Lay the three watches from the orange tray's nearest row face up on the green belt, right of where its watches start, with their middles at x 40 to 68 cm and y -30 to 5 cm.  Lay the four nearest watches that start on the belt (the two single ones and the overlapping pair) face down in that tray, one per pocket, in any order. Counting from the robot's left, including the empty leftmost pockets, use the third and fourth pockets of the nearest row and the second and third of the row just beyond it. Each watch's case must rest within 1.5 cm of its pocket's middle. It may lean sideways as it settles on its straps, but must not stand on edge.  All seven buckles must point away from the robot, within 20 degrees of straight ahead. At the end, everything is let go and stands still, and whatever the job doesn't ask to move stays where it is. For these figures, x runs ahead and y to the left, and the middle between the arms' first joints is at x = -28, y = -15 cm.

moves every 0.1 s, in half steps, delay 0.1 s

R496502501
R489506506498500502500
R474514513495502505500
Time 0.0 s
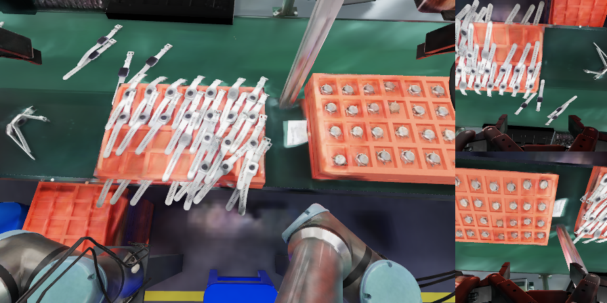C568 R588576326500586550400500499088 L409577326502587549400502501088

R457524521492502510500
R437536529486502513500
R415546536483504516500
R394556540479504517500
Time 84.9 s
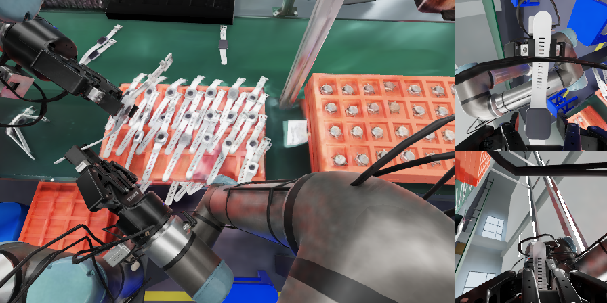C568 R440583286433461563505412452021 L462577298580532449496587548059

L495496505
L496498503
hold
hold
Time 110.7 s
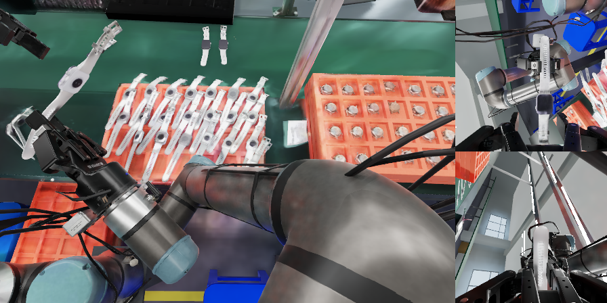C568 R425578298433465566502411455021 L430562316580533449495588548059

R450552533481500469490
R444564536478502464490
R442576538473502459490
R441588539470502455490
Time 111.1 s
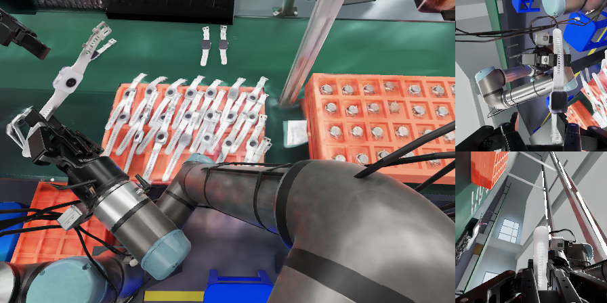C568 R419585302430480568490408463021 L430562316580533449495588548059

R444598538469502449490
R448610533466502446490
R453620530466502444490
R462628526463502440490
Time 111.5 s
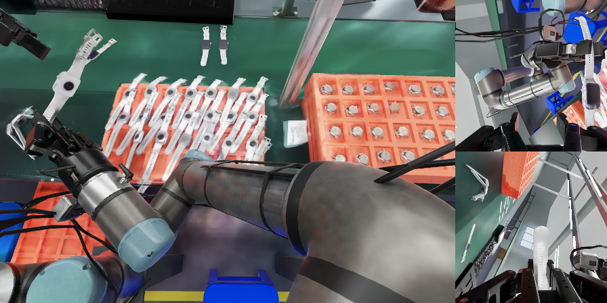C568 R412597307429504570470408475021 L430562316580533449495588548059

R473634520463502438490
R486638513461502437490
R499642504460504435490
R514642497460504435490
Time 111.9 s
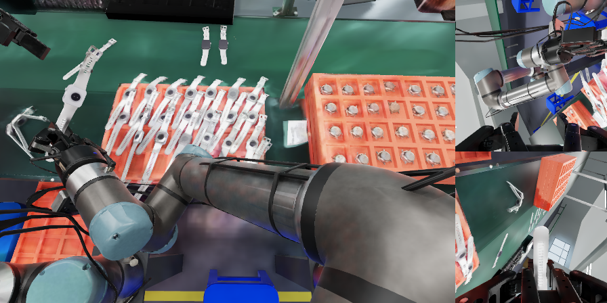C568 R409613309434533568447416490021 L430562316580533449495588548059

R529640490462504432490
R541636481462502432490
R554630473462502432490
R565622466462502434490
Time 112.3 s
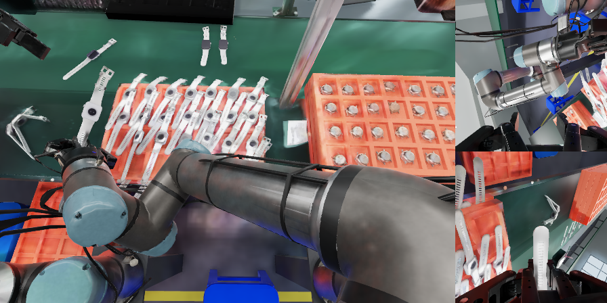C568 R412630308448560561425433503021 L430562316580533449495588548059

R576614460464502436490
R585604454465502438490
R590592451467502439490
R594580448468502443490
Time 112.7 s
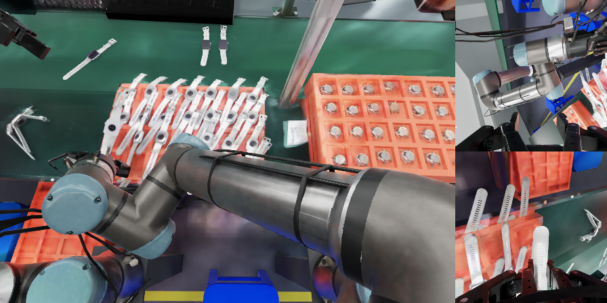C568 R421643304468580550411457512021 L430562316580533449495588548059

R596568448470502445490
R594556448474502450490
R590546451474502454490
R585536454477502460490
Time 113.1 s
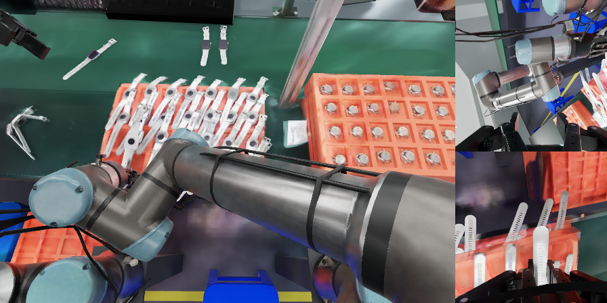C568 R432652298488591540404479517021 L430562316580533449495588548059

R575528458480502463490
R564520464484500471490
R551514471487500476490
R538508478491500484490
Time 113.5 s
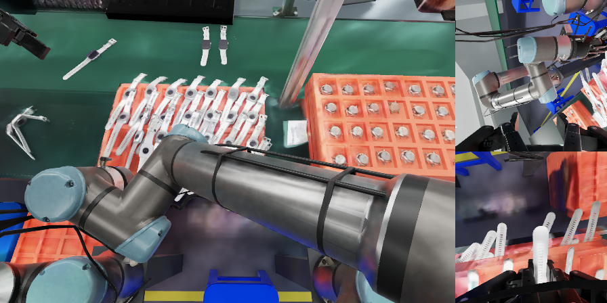C568 R441655293502595532402496518021 L430562316580533449495588548059

R524504487496500489490
R515502493496500493490
R507500496
R504500497
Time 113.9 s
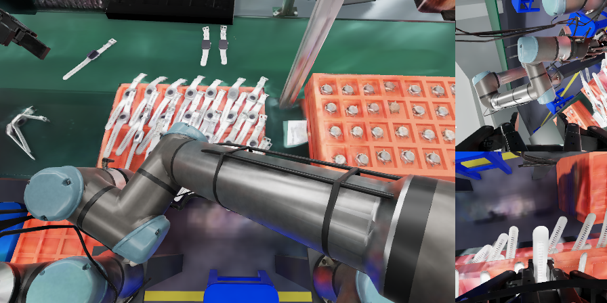C568 R444656292505595530402500518021 L430562316580533449495588548059

hold
hold
R500518498494500501490
R500548498484500503490
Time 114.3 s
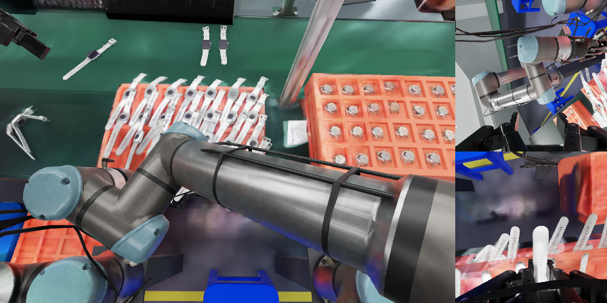C568 R444655292506595530402500518021 L430562316580533449495588548059

R500564498476500505490
R502560498480500504490
R502544498484500503490
R502526500492500502490
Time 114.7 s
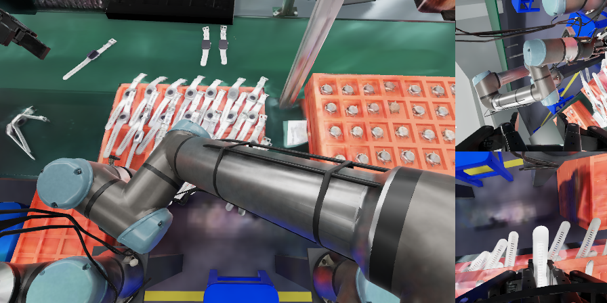C568 R444662291504597522402500518021 L430562316580533449495588548059

R502516500
R502510500
R502506500
R500504500
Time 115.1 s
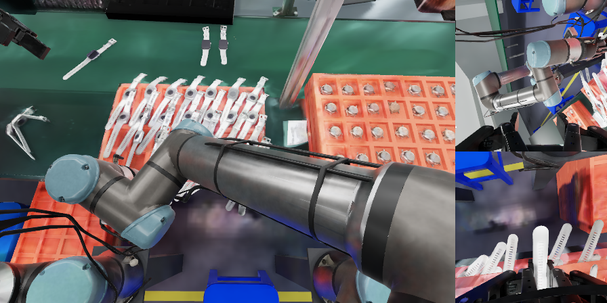C568 R444663291504598521402500518021 L430562316580533449495588548059

hold
hold
R500500500500500500514
R500498500500500500507
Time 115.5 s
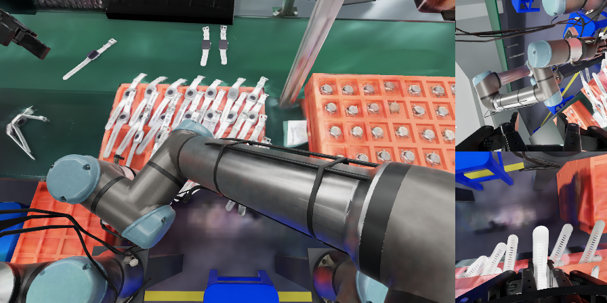C568 R444664291504598521402500518021 L430562316580533449495588548059

R500496500500500500507
R500492500500500500507
R501460494
R500426488
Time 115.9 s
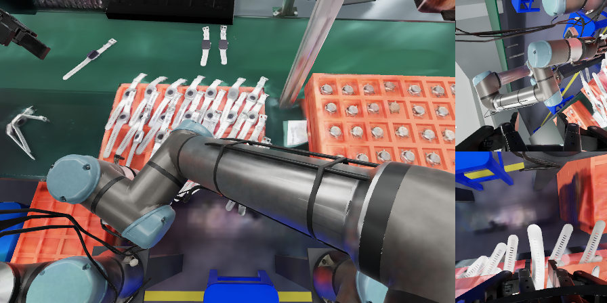C568 R444663291504598520402500518028 L430562316580533449495588548059

R499404486
R498394482
R499418486
R498442490
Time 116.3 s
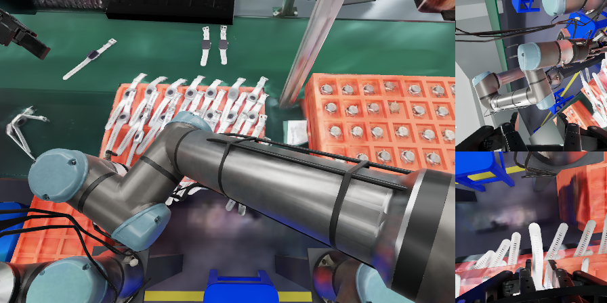C568 R444653290504598520402500518028 L430562316580533449495588548059

R499466494
R499482496
R500490498
R500494498
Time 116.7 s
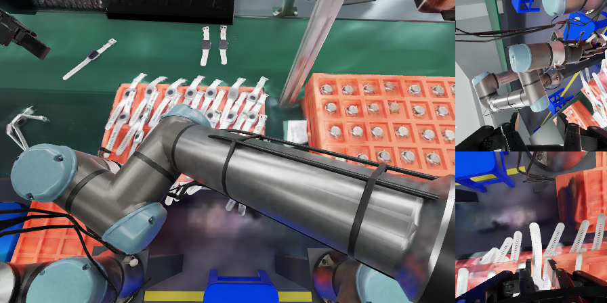C568 R444649289504598520402500518028 L430562316580533449495588548059

R498496500
R498498500
hold
R508500500
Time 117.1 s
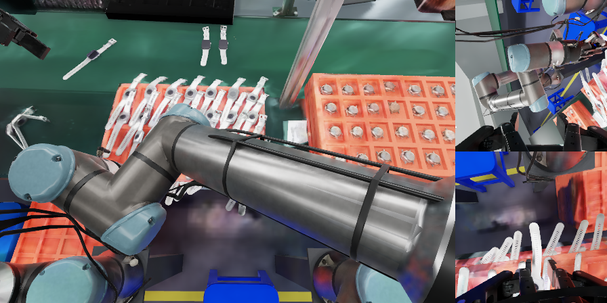C568 R444648289504598521402500518028 L430562316580533449495588548059

R533504499504498501500
R569508500508496500500
R614514497512494500500
R656522493516492501500
R691532484520490500500
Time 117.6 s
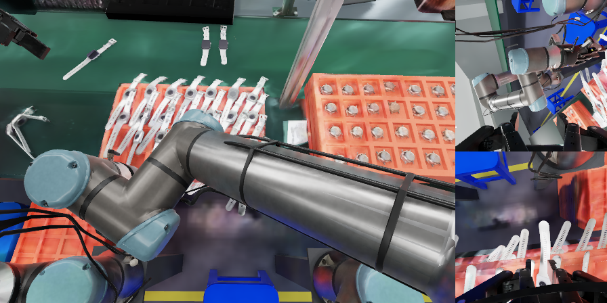C568 R453649289503597524401499517028 L430562316580533449495588548059

R719542474524488499500
R735550462526488497500
R741558453527488494500
R732562445525490495500
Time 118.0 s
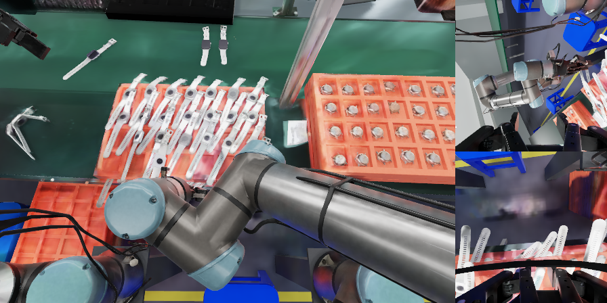C568 R479653285502594534401498512028 L430562316580533449495588548059

R713564442523492493500
R679558447519494494500
R634546456515494495500
R588532470509496496500
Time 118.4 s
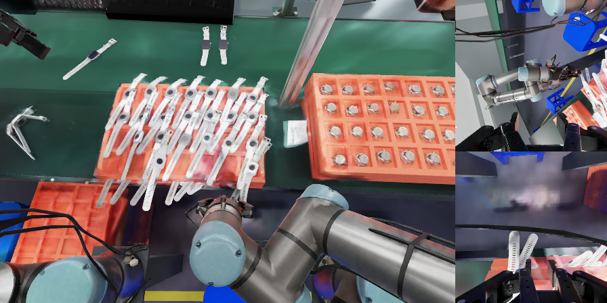C568 R503660279503590543400499508028 L430562316580533449495588548059

R551520481506498499500
R529512490
R515508495
R508504498
